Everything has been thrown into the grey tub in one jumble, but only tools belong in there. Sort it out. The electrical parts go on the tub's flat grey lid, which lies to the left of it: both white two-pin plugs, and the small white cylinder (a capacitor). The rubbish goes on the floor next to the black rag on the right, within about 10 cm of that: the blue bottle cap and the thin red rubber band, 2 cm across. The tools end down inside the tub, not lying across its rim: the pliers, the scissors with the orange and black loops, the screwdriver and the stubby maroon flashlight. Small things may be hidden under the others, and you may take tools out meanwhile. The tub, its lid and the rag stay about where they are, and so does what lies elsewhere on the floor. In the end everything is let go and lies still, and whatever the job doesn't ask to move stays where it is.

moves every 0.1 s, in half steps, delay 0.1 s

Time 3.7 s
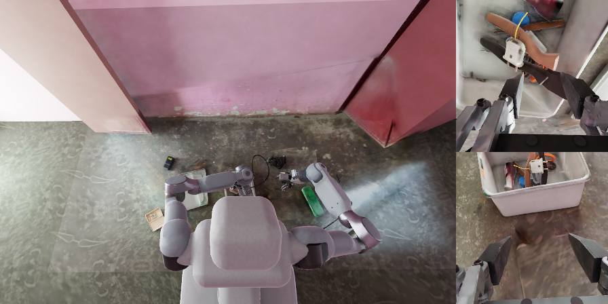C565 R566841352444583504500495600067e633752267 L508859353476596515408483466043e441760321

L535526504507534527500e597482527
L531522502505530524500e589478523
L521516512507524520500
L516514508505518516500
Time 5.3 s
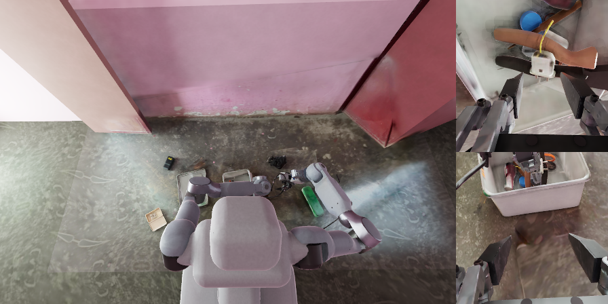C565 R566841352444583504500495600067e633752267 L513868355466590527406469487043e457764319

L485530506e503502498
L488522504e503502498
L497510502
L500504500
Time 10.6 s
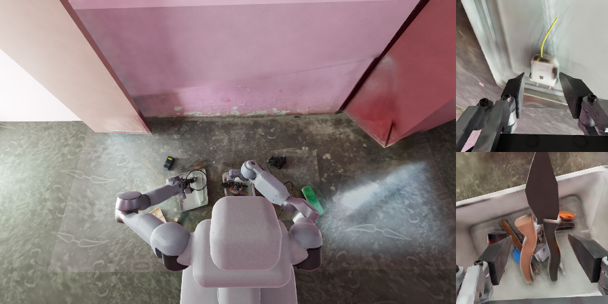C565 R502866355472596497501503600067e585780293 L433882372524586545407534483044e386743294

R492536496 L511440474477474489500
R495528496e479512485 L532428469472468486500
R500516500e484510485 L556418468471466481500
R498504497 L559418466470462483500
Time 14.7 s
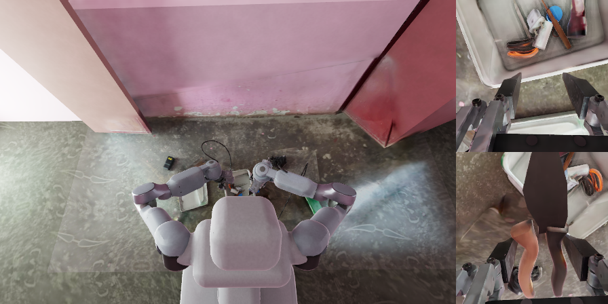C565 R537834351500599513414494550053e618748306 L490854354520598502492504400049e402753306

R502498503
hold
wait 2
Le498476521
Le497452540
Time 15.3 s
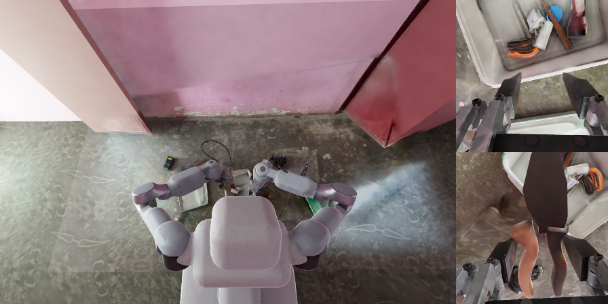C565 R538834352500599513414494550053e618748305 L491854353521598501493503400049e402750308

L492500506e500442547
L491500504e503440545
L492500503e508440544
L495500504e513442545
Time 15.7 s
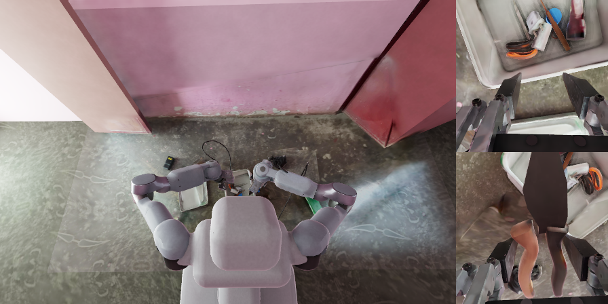C565 R538834352500599513414494550053e618748305 L490854353520598502494503400049e403739316

L495500504e512458533
L492500503
hold
hold
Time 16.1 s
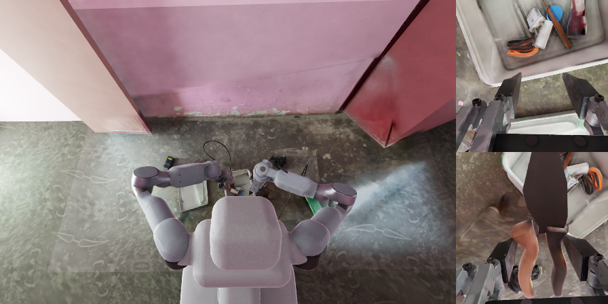C565 R538834352500599513414494550053e619748305 L489854354519598502493503400049e404734320

hold
hold
R518532497500492497490 L512510499497492500465
R535562494504484495490 L522520499492484499465
R560596483501480492490 L526526498490480497476
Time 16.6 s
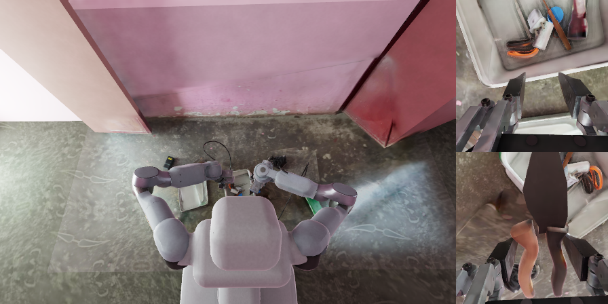C565 R541839353501599516411493545053e620748304 L492856353520598500498500400021e406736321

R567612480503476490490e519498476 L524526502492476499493
R573620478504474489490e513502478 L524528499490476497500e532506519
R572620476502474489490 L522528503492480499500
R565614480500480490490 L518528504493478500500
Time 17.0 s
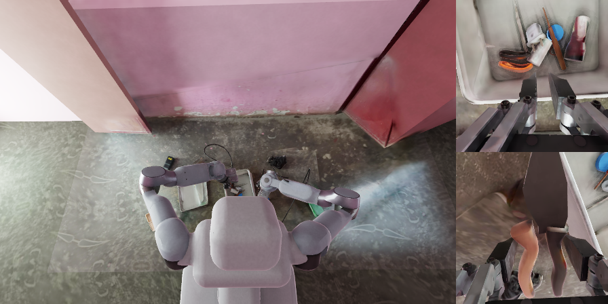C565 R555865350503598521403498524053e622749299 L498862353523597497518493402014e412740323

R559604486501484492490 L524528499492478499500e532506516
R540588490499492496490 L522530499492480499500
R525578494 L518528504493478500500
R512558503 L522528499492476499500e528514507
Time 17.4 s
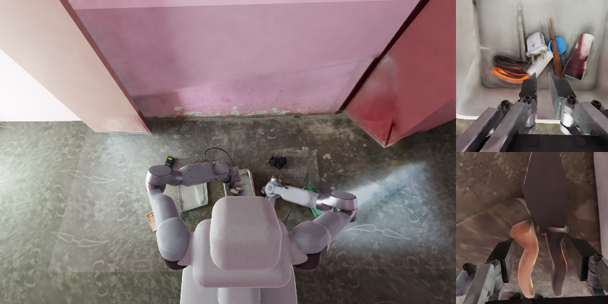C565 R561880350504597522402500519053e621752298 L503867353524597495532487406014e417742325

R508544504 L524526499492478499500
R503524500 L508518501496488501500
R499510496 L501508502
R499504496 Le504494505
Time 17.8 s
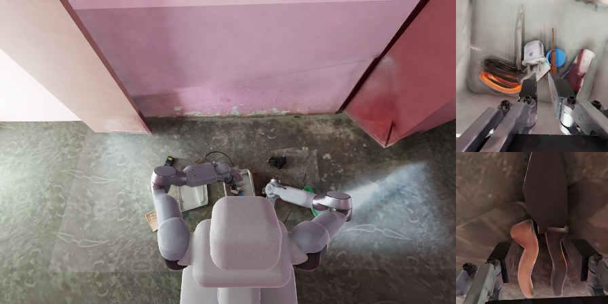C565 R563885351505598522402500520053e618755298 L506870353526596493540483410014e420744325

R498504497 Le504494505
R498502497
R498502497
R498504497
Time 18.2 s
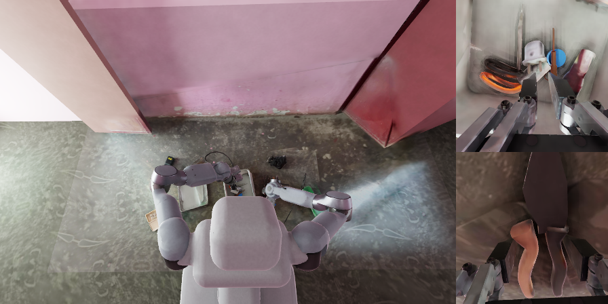C565 R563885351505598522402500520053e618755298 L506870353526596493541483410014e421744326

R498504497
R496502495
R496502495
R498504497
R498504497
R496502495
R496502495
R498504497
R498504497
R496502495
R496502495
R498504497
R498504497
R496502495
R496502495
R498504497
R498504497
R496502495
R496502495500500500516 L503512498
R498502497500500500516 L506526498
R496480491493508508514 L505536494e531498515
R496458485486518515505 L504538492e536492518
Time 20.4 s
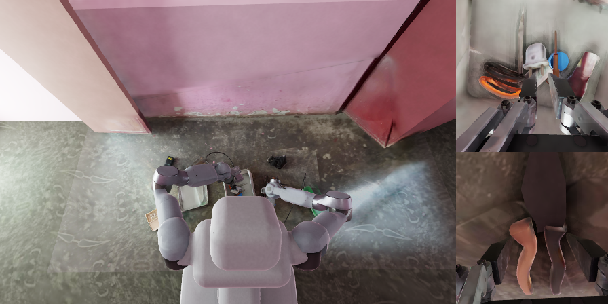C565 R562884349503598519402498522067e620753297 L508874352527596493541482410014e423745326

R500424497479530523500 L497528500
R498404504476536528500 L498520501
R498394521477538529500 L500512500
R499396518475538531500 L499506496e516482515
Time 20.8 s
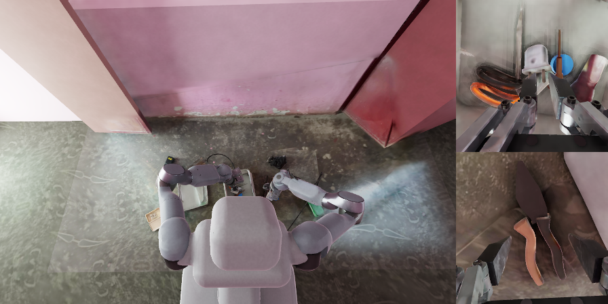C565 R561866348486599503413486547068e627745294 L508878353526596494541483410014e428744329

R500408520479532525500 L498502497e517476520
R504422519483528520500 L494500502
R502442513486522518500
R508456511490518513500
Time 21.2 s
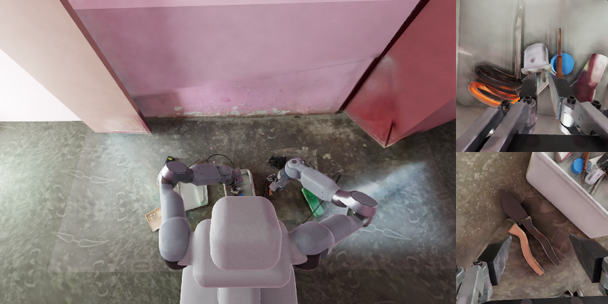C565 R560849351469595494428480566068e632739292 L508879352525597494541483410014e430742331

R505478504492510506500 Le510488510
R502494503 Le510488510
hold
hold
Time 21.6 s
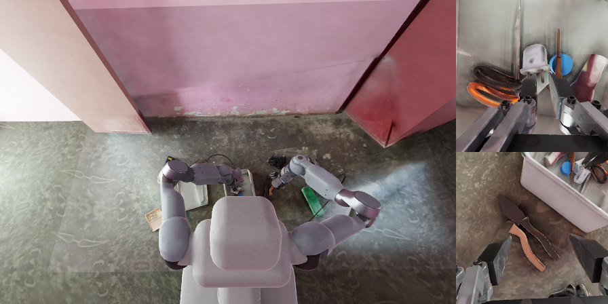C565 R562847352466594493431481570068e633737291 L508879352526596494541483410014e431740331

R498500497
hold
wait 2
R499502498500500500460 L500500500500500500485
R499502498500500500460 L500500500500500500485
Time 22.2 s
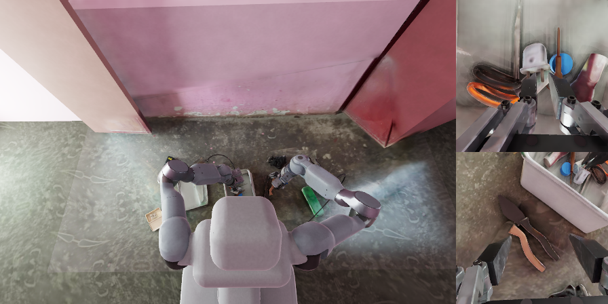C565 R561846352466594492431481570057e633737291 L508879352526596493541483410007e431740332

R499502498500500500462 L500500500500500500493
R499502498500500500481
R499502498500500500492
hold
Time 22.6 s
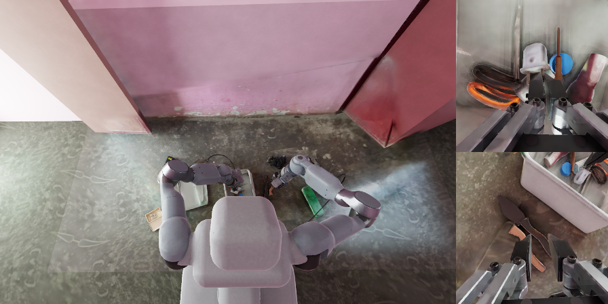C565 R561847352466594492431481570020e633738291 L508879352526596493541483410003e431740332

hold
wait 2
L500488500502500499497
L500476500503500498497
L501458502506500495497
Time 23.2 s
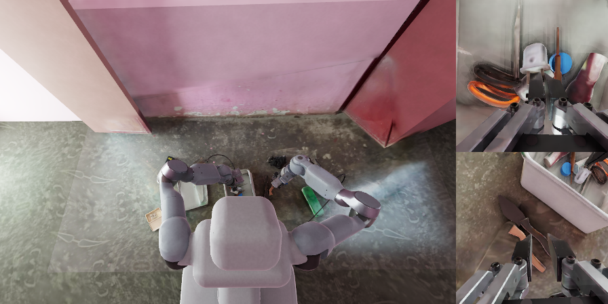C565 R561847352466594492431481570020e633738291 L507876352526596495540485410003e428737332

L506446501508502494497e473454510
R469510498501506492500 L500422497513502490497e456434508
R438520496501510484500 L486406495517502490497
R394526484500510483500 L446414481517500490497
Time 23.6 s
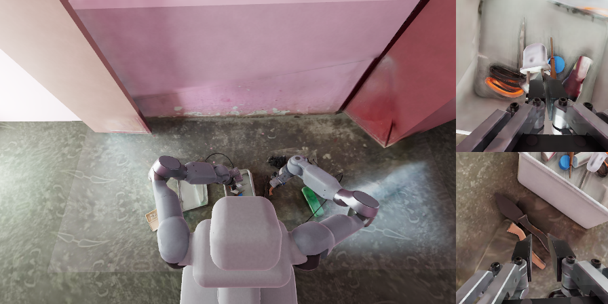C565 R555849353472596495434484573020e629741295 L505862353531595504540491409003e418728330

R386534485501516477500 L419426471519502488497
R377536479499516476500 L390458462519502488497
R378536481499516476500 L387480462519502486497
R389542485501514477500 L379496461519500488497
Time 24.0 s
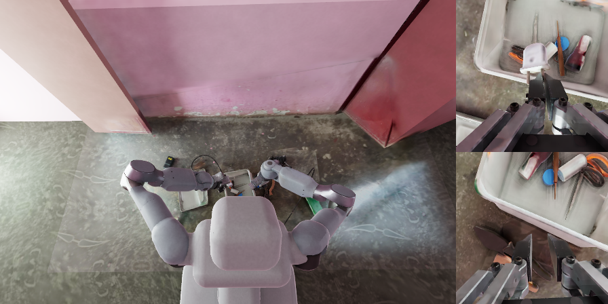C565 R531856350489599499443495582020e613753306 L485852349541589519538503408003e396718318

R401546491501514477500 L377500462517498490497
R430556492499508486500 L377502465519498488497
R449560495 L375504466519498488497
R489562496 L373516467517498490497
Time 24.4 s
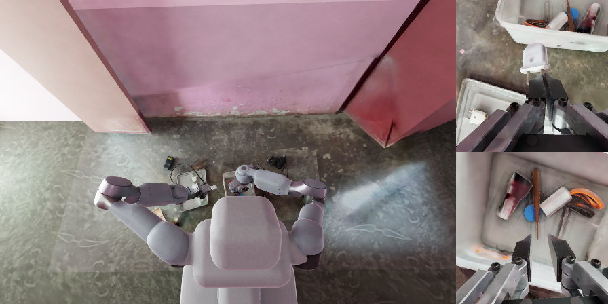C565 R514866349498600500447499585020e594762313 L461851343549581533539514409003e380715300

R502556496 L372528468518498491497
R509534498e491520484 L385562473514498495497
R506512498e495514486 L401590477506498498497
L439602485
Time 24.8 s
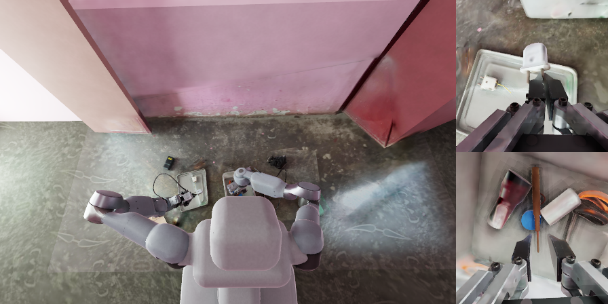C565 R514873349499600500447500585020e590766312 L440860338554573542541520411003e377720292

L465606493
L490590497
L490578497e527568503
L492556499e517552490
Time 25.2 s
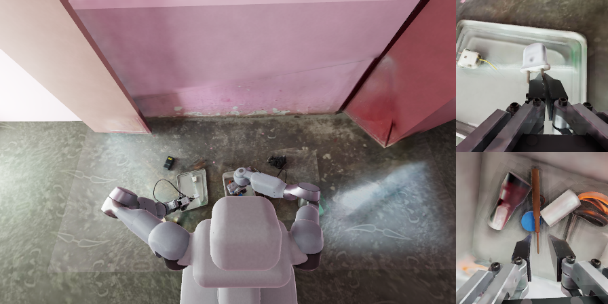C565 R514873349499600499447500585020e590766311 L436880337553574541541521411003e384734297

L494542502
L497522502
L498508501
hold
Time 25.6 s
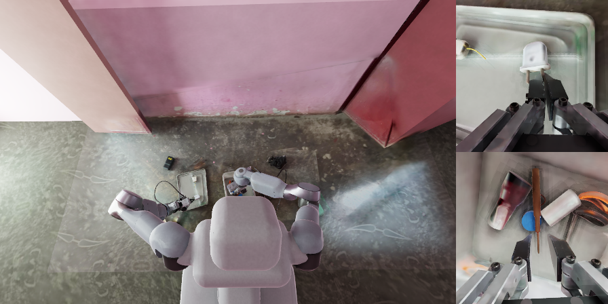C565 R514873349499600499447500585020e590766311 L436883337554573542541521411003e386739297

hold
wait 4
R503516500 L499502498501500502514
R504532502 L499502498501500502509
R503540500 L493480490498508504506
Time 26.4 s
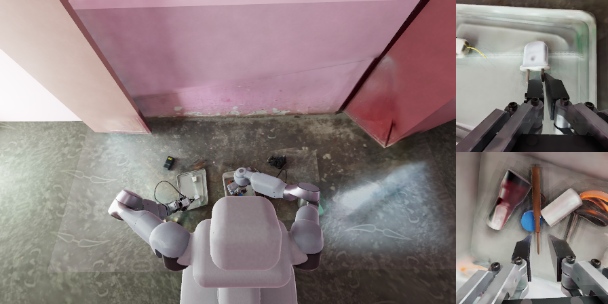C565 R514876349499600499447500585020e589767311 L435884337553574542541522411012e385737296

R502540499 L484458482497518510500
R502534499 L506430505498528514500e463422487
R502526499 L542412523498534517500e468414494
R499514498e493514488 L575398551499536516500
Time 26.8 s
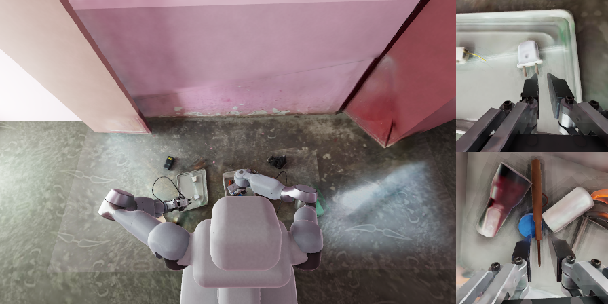C565 R515882349499600499447500585020e586770309 L437871337550583527516522404012e381724297

R499504498e496512488 L585400551498540517500
R496500495 L583406548498540517500
L579412546498538517500
L567426540499534516500
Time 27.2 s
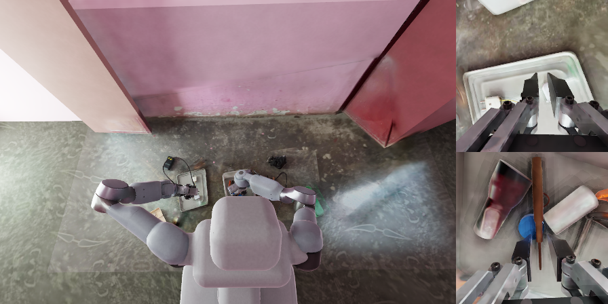C565 R515883349499600499447500585020e586771308 L452853346543590511486518403012e382712304

L558436534500530513500
L543452525498522511500
L536460525500518507500
L520478513500510503500
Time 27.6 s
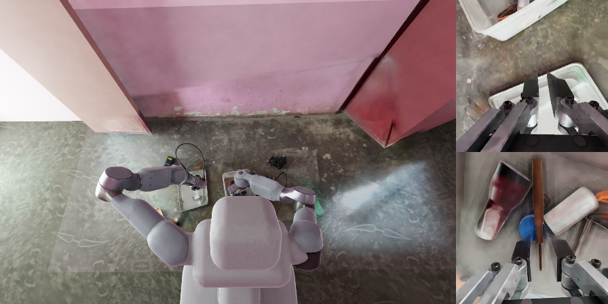C565 R515883349499600499447500585020e586771308 L459845350537593504471515406012e386706310

L508492507
hold
hold
R501500502500500500480
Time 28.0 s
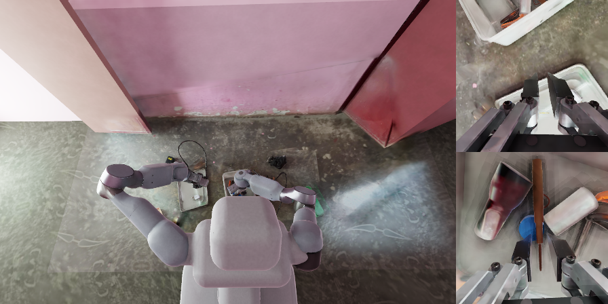C565 R515883349499600499447500585020e586771308 L460844351537593503469516406012e388705312

R501500502500500500480
R501500502500500500490
R500500500500500500493
R498500501500500500493
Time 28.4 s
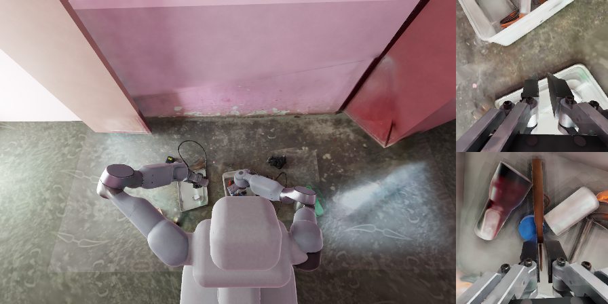C565 R515883349499600499447500585007e586770308 L460844351537593503469516406012e388705312

R501500502500500500493
R500490500
R498478501
R501462504
R502450506
R503444508500494500493
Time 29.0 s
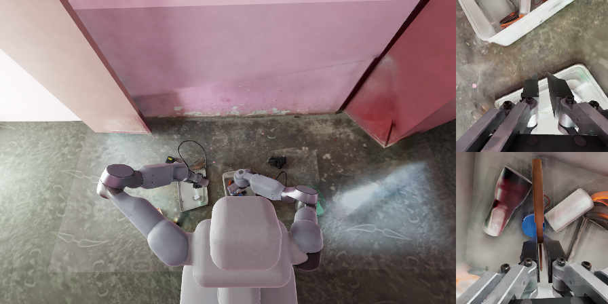C565 R515876348500600499447501585007e588768309 L460844351537593503469516406012e388705312

R504442509497486500493
R507460510495466496493
R508478507492450496493
R510490507491446494493
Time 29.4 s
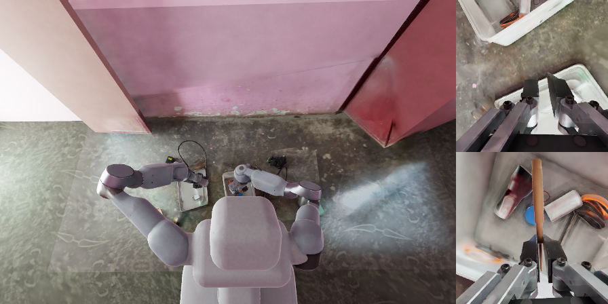C565 R516868349501600494429505570007e589764314 L460844351537593503469516406012e388705312

R511492512491446494493
R511496512491446494493
R514500512492446493493e473460545
R514506509492446493493e469460545
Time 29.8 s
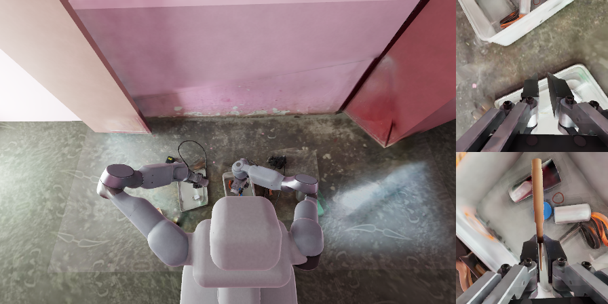C565 R517867350508599489407511535007e585758321 L460844351537593503469516406012e388705312

R517508512492446493493
R514510509491448492493
R512512509492448493493
R514532505495464496493
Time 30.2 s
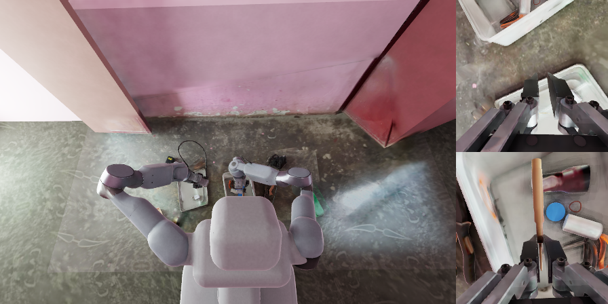C565 R519869352517598488401516495007e578754326 L460844351537593503469516406012e388705312

R521554502498482497493e472500506
R524564495498494497493e474510499
R522560496
R516548495
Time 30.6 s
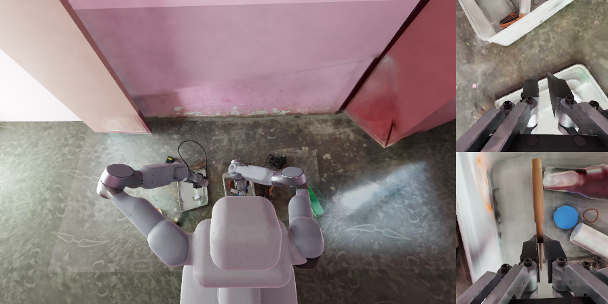C565 R522880352518598488402517487007e574755327 L460844351537593503469516406012e388705312

R511538492
R505518496
R503506498
hold
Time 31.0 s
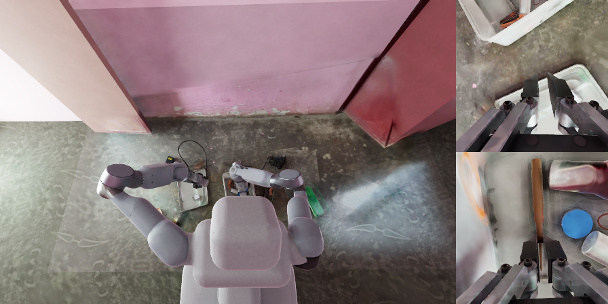C565 R523885351519597488402517487007e572757325 L460844351537593503469516406012e388705312

hold
R500500500500498500517
R500500500500498500517
R497488502503496508514
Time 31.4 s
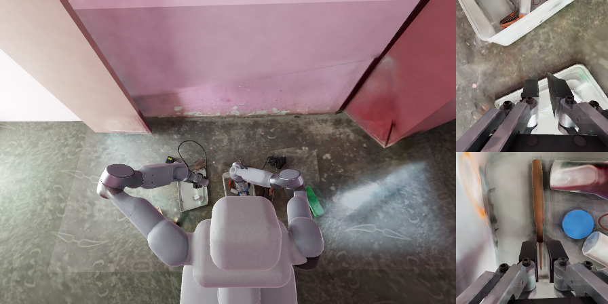C565 R524885351519597488402517487019e574757326 L460844351537593503469516406012e388705312

R492476503506490515500
R489466498511486522500
R475462486513484528500
R468472474510484527500
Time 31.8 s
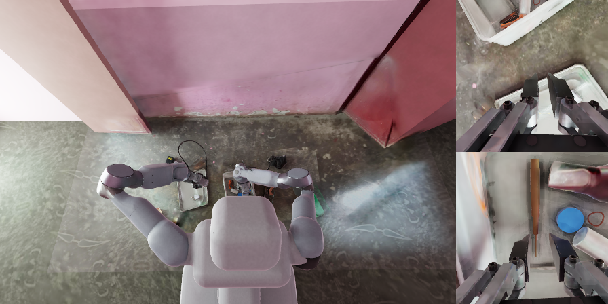C565 R520880351505600496402504479023e584753325 L460844351537593503469516406012e388705312

R470480473509484526500
R475486473507488520500
R483490478506492515500e528486497
R489496488504494509500e511488502
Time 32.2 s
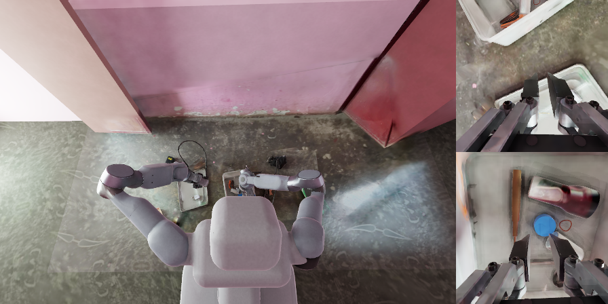C565 R514877345489599502405490469023e593751323 L460844351537593503469516406012e388705312

R503498498
R505498504
R504498502
R504500502
R502500503
R502500503
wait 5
R500514503500502500520
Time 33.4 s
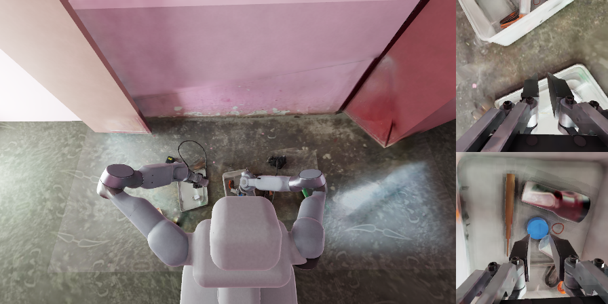C565 R514877345488599503406490469023e593750323 L460844351537593503469516406012e388705312

R498528504500502500520
R496534498499500498513
R495536496
R496528498
